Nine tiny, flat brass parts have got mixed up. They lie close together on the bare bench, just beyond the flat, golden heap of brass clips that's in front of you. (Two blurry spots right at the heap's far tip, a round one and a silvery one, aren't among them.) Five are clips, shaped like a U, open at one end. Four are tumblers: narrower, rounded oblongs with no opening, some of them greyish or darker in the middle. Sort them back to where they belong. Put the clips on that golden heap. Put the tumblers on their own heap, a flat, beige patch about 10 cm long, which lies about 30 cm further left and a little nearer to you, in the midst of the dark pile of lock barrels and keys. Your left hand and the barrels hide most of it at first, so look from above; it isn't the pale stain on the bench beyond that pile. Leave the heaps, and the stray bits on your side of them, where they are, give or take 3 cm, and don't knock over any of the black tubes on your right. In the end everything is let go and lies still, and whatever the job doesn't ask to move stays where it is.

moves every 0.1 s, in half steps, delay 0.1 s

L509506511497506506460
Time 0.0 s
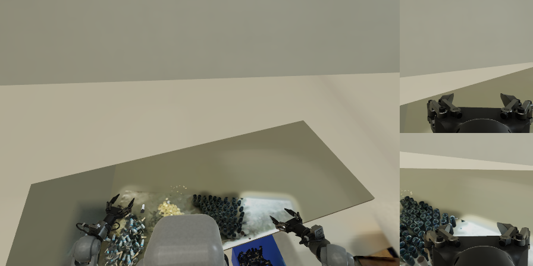C549 R591749342469558576593501537090e591716197 L399751362523527593597503475090e382755210

L518510522495514512460
L524514526492522517460e404438539
L523516528492526523460e389414545
L521524528489528527469
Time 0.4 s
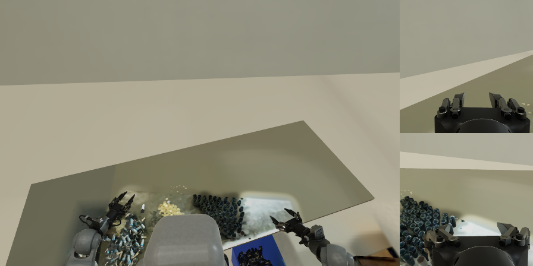C549 R591749342469558576593501537090e591716197 L404753367532535588591514461037e369747217

L523524528490528525482
L521518528490526525494
L521518528490528525500e422396579
L521518528490528525500e427382585
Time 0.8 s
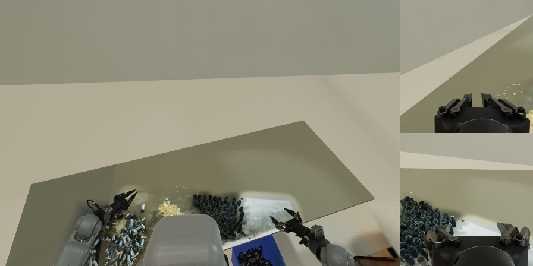C549 R591749342469558576593501537090e591716197 L409756371541546579579524444019e354733230

L519524528490526525500
L522524526490528525500
L519522528490528525500
L517522528490528525500
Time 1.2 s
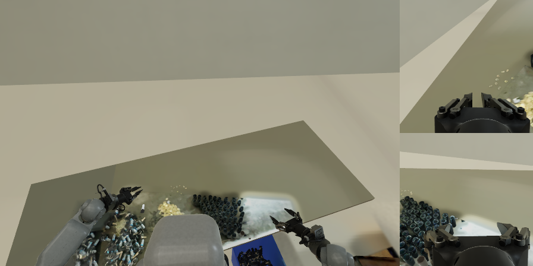C549 R591749342469558576593501537090e591716197 L415761377547561564558533426019e343705251

L517522528489528527500
L518524526489526527500
L518526524490526525500
L520526526490528525500
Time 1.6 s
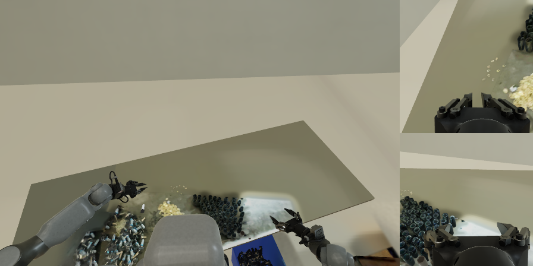C549 R591749342469558576593501537090e591716197 L420765382546574549535536413019e346682273

L519524528490528525500
L519522528490526525500
L519522528492526525500
L519522528492528525500
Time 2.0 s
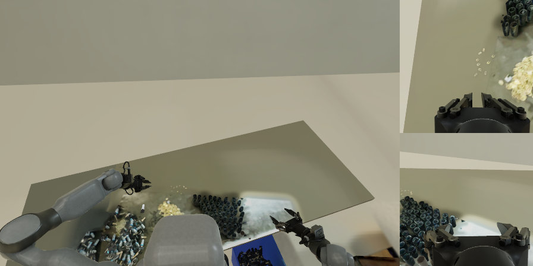C549 R591749342469558576593501537090e591716197 L424770387540585534510533406019e356668293

L519524528490528525500
L519522530492528525500
L521522530492528525500
L521524528490526525500
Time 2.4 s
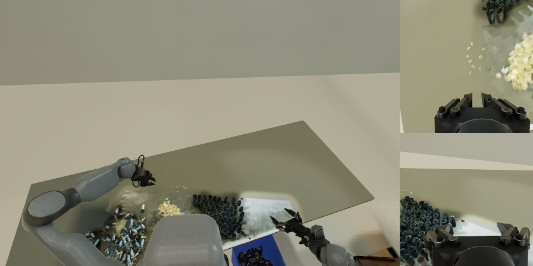C549 R591749342469558576593501537090e591716197 L428775392530593520483525405019e370662310

L521524528492526525500
L519524528492528525500
L522524526492528523500
L520520526492524521500
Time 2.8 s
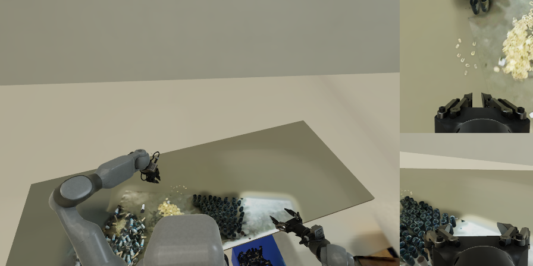C549 R591749342469558576593501537090e591716197 L433780396515598509460514409019e386661323

L516518522492520519500
L512514521494516516500
L507508513497508508500
L505508511500504504500
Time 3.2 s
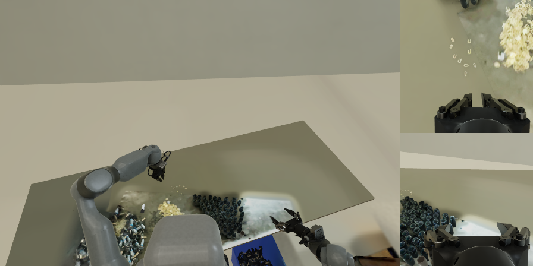C549 R591749342469558576593501537090e591716197 L435783400505600503449505414019e397663331

L505508509500506504500
L509510507497506506500e511520513
L507510507497506506500e509522513
L511510509498506504500
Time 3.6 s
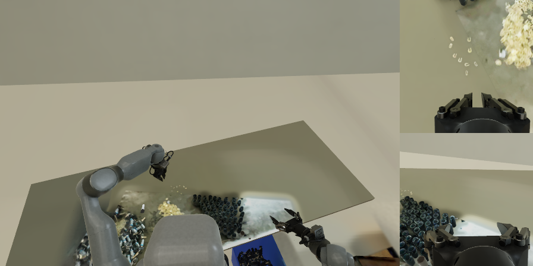C549 R591749342469558576593501537090e591716197 L436784401502600502446502416019e399665333

L509508507
L506504505
hold
hold
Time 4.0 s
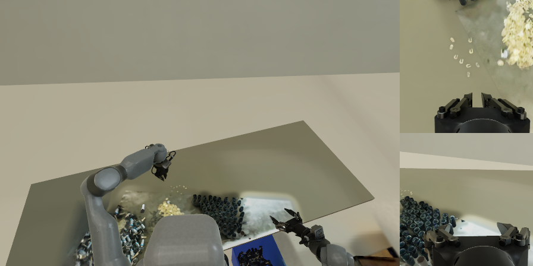C549 R591749342469558576593501537090e591716197 L437785402501600501444501417019e402667334

hold
L519510492
L536520481
L549528477
L549528475
L549528475e503526510
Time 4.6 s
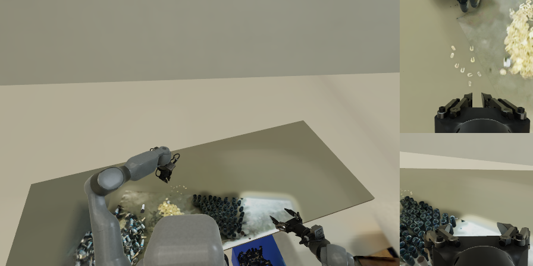C549 R591749342469558576593501537090e591716197 L445790399500600501444501417019e404669336

L547528476e501530512
L547530472
L543528476
L530516485
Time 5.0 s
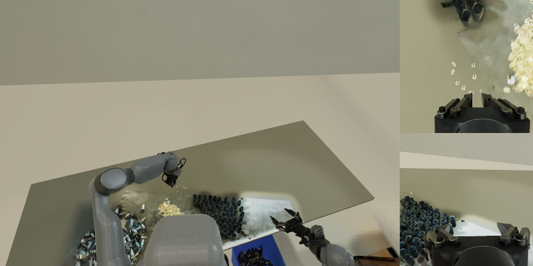C549 R591749342469558576593501537090e591716197 L453794395500600501444501417019e405673338

L523516488e497526508
L525518490e495530508
L526520484
L517512490
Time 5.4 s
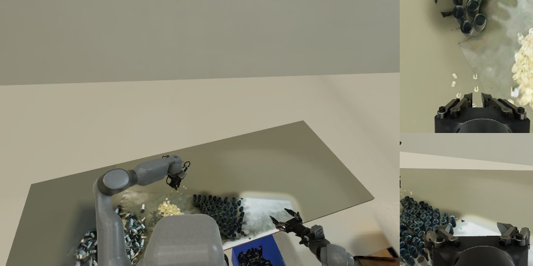C549 R591749342469558576593501537090e591716197 L459799392500600501444501417019e406677339

L515510493
L513512495e496524504
L513512493e491528505
L511512491
